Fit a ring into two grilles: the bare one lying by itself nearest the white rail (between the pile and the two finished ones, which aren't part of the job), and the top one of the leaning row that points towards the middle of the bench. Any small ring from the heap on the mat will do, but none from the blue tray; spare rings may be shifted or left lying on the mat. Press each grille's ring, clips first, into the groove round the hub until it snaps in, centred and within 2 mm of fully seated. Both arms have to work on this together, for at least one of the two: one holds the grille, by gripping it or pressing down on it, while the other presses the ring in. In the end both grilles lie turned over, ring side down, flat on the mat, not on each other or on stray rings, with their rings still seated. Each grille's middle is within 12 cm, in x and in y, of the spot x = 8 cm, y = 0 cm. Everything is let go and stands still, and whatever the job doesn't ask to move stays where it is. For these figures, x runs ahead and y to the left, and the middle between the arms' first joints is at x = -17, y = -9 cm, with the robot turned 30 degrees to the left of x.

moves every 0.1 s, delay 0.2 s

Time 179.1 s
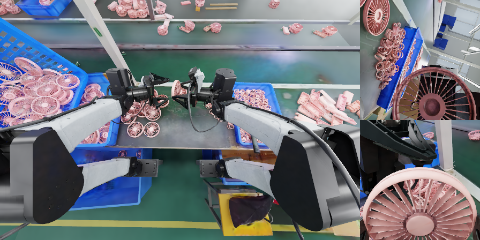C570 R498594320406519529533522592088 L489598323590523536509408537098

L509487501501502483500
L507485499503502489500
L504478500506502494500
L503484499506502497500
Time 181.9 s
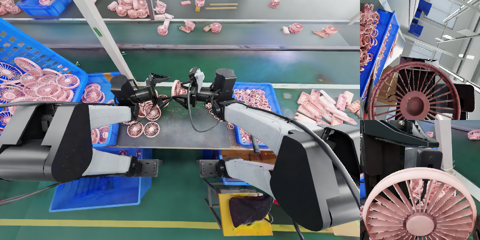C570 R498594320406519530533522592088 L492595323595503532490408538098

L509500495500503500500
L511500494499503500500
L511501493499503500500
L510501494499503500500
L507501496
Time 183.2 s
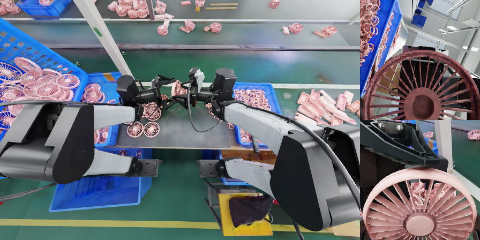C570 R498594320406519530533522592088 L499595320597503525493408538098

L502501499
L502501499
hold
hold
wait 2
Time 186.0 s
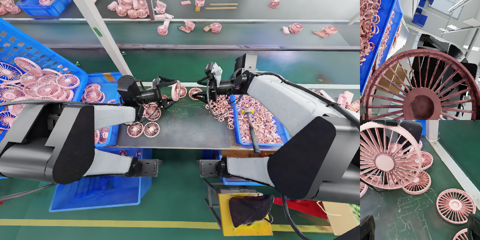C570 R521597323413543524530506595078 L499595319597503524493408539088

R540530477490487477492
R539529479490487478489
R538528480490488478492
R535526480490489478489
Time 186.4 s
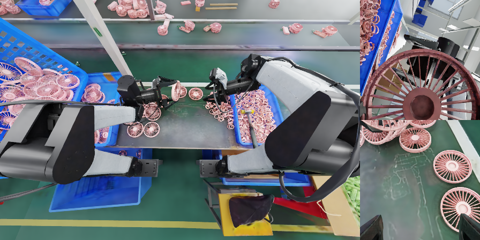C570 R534604322424563516521500598064 L499595319597503524493408539088

R533524481490489478492
R531522482490490477489
R530521483489491477492
R526523483489491477491
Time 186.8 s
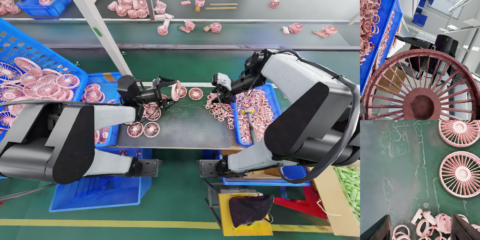C570 R544610321440579509510496599050 L499595319597503524493408539088

R523524483489491477495
R517526483489491477500
R512526485490491477500
R509527486491491477500
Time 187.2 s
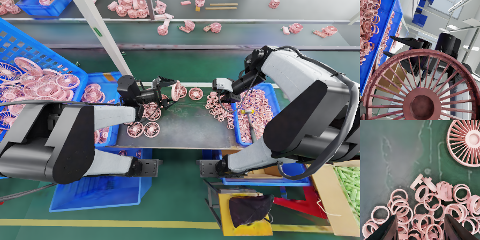C570 R552614321460592504501496600040 L499595319597503524493408539088

R508528484490492477500
R509527483490493476500
R509524484491494477500
R509519485491497482500
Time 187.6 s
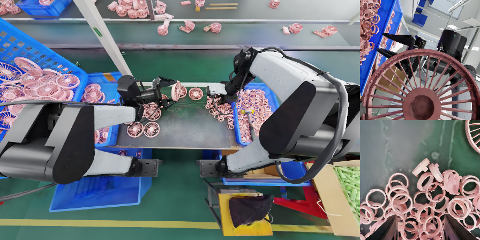C570 R552619320482598500489497599040 L499595319597503524493408539088

R510518485492500487500
R510518485492501490500
R508518483491502493500
R504517484491502495500
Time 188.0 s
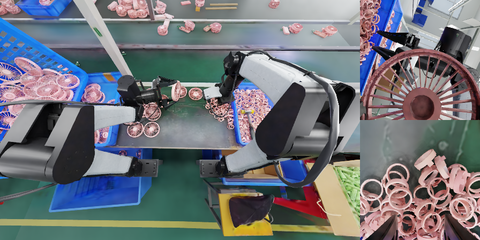C570 R553622321498600500482499598040 L499595319597503524493408539088

R503517484491502497500
R502516483490502498500
R502515483490502498500
R502513483490502499500
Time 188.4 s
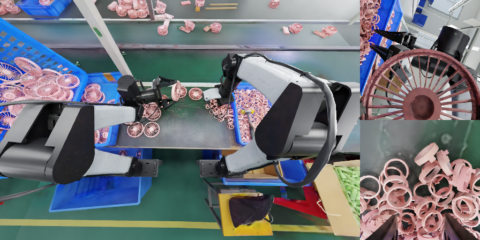C570 R554624321502600501482499598040 L499595319597503524493408539088

R502512483491502499500
R501512482490502499500
R501512482490502499500
R501510483491502499500
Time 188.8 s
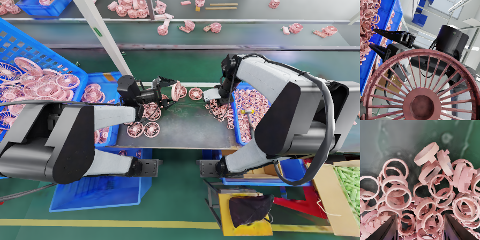C570 R555625321503600501482500598040 L499595319597503524493408539088

R501506486493501499500
R501502491496501500500
R500500496
hold
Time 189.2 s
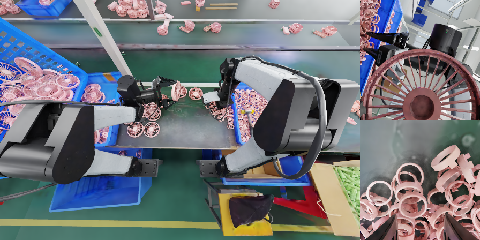C570 R555627317504600494484507598040 L499595319597503524493408539088

hold
hold
hold
R499504500499499499500
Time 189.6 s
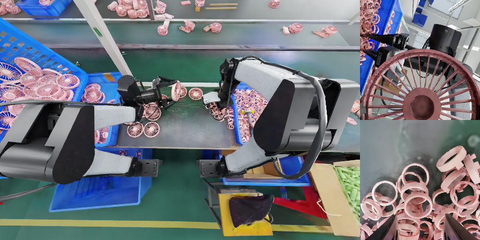C570 R555627316504600492484508598040 L499595319597503524493408539088

R499506499498499499500
R499507499
R500507499498500499500
R500507499
R500508500
R500509501
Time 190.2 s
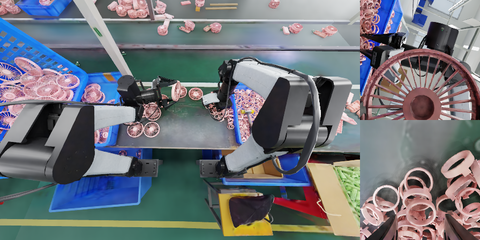C570 R555629315504599489484511598040 L499595319597503524493408539088

R501506503
R501503505
R500501505
R500500505
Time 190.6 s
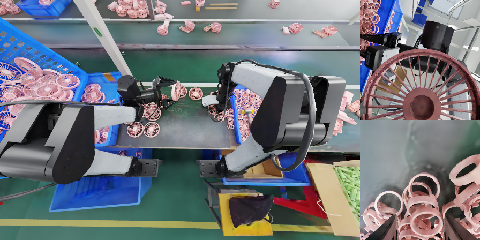C570 R555632314504599487484513598040 L499595319597503524493408539088

R500500505
R501500504
R500500504
R500500503
hold
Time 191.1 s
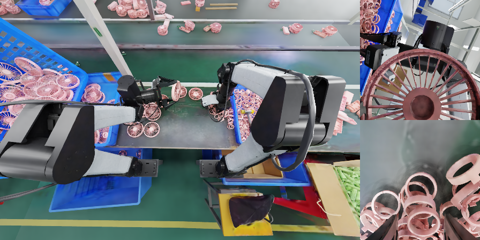C570 R555632315505599489484512598040 L499595319597503524493408539088

hold
hold
hold
R500500500500500500460
